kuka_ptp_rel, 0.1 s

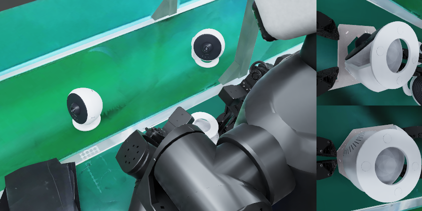R joints 7 -30 25 -120 41 29 73, 309 -109 15, 10 44 -89, 99 0 11, 4. L joints 1 30 -37 -121 -26 48 -59, 297 28 12, 9 -56 -82, -99 -15 0, 57. Camera -135 390 955, 53 -34 -78, -54 -84 0

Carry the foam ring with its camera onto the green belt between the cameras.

R: PTP_REL {A1 -0.02, A2 0.04, A3 0.07, A4 -0.15, A5 0.10, A6 0.08, A7 0.08}
R: GRIP(3.2)
L: PTP_REL {A1 -0.04, A2 -0.10, A3 -0.08, A4 -0.22, A5 -0.19, A6 0.22, A7 -0.08}
L: GRIP(55.8)
